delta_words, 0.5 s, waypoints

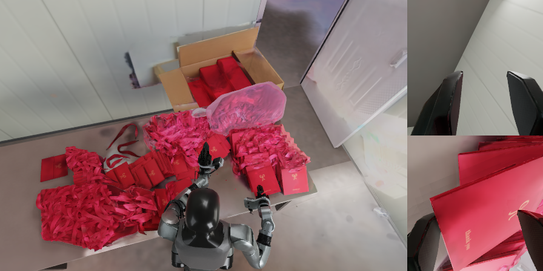R 319 1142 321, 10 66 74, -19 -72 67, 60. L 26 928 474, -2 -88 47, 23 45 86, 35. Camera 1186, 2 87 50, 100 -2 0

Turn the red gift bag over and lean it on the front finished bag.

R right 3 down 3 near 17 tipnear 6 tipright 2 L right 0 tipaway 0 close 1
